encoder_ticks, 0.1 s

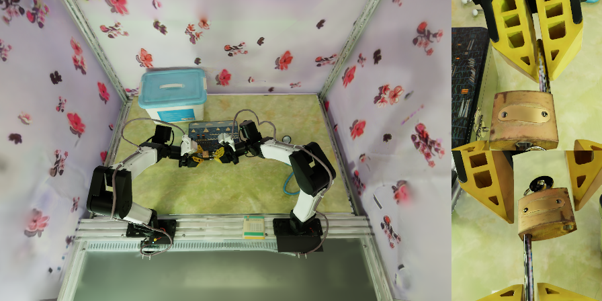R joints 32 102 58 -1 -61 -28, 269 33 136, -17 93 -34, 97 10 -21, 4. L joints -12 85 47 -20 61 57, 272 98 142, 7 -91 -42, -100 -7 -2, 39. Camera -165 -3 950, 50 -1 -87, -1 -100 0
2408,3214,2709,2042,1359,1727,4,1916,3011,2578,1815,2740,2695,39

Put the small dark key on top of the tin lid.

2408,3214,2709,2042,1359,1727,0,1928,2994,2593,1773,2739,2709,39
